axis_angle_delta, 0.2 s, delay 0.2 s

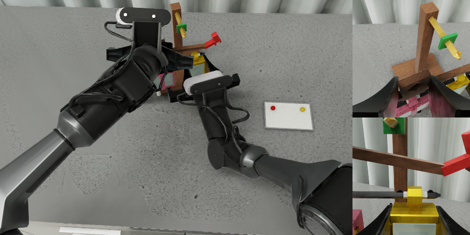R 443 3 120, 95 32 0, 32 -95 1, 40. L 413 80 207, 78 -6 -63, -8 -100 0, 29. Camera -1 -5 715, 46 7 -88, 6 -100 -4

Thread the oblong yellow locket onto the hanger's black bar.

right position: 0.0 0.0 -0.1; rotation: -0.16 -0.80 -0.58 0.1; gripper: 5.5
left position: 0.0 0.0 0.0; rotation: 0.56 0.67 -0.49 0.1; gripper: 0.0
